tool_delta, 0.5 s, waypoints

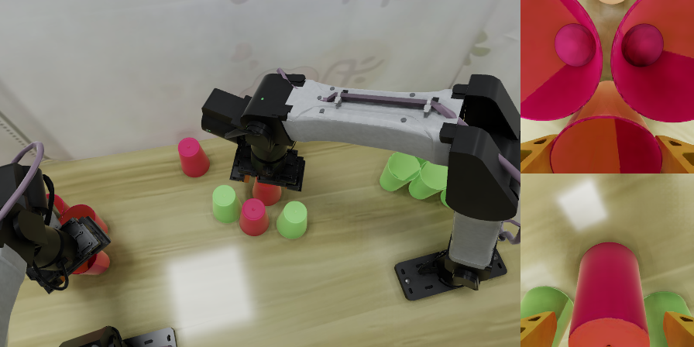R 13 638 254, 0 100 -1, 98 0 -18, 69. L -308 632 110, -8 99 8, 71 0 70, 59. Camera 713, 0 92 38, 100 0 0

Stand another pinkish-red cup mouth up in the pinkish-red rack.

R501491467500501499466 L512510447500500499520
